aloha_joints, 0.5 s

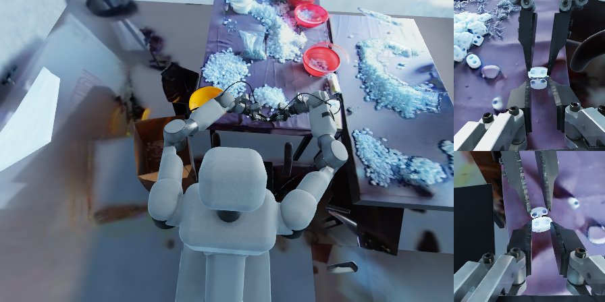R joints 10 55 -39 35 27 0 -81, 650 -208 26, 8 66 -74, 99 -13 0, 21. L joints -12 -83 58 -41 -52 12 49, 649 -181 26, 10 -78 -62, -99 -12 0, 15. Camera -180 2 1174, 46 2 -89, 7 -100 1
[-0.212, -1.450, 1.012, -0.716, -0.913, 0.206, 0.847, 0.15, 0.173, 0.960, -0.680, 0.618, 0.465, 0.003, -1.420, 0.21]

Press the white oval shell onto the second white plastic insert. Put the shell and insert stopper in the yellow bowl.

[-0.211, -1.474, 1.012, -0.693, -0.913, 0.210, 0.847, 0.00, 0.173, 0.961, -0.679, 0.614, 0.465, 0.007, -1.422, 0.10]
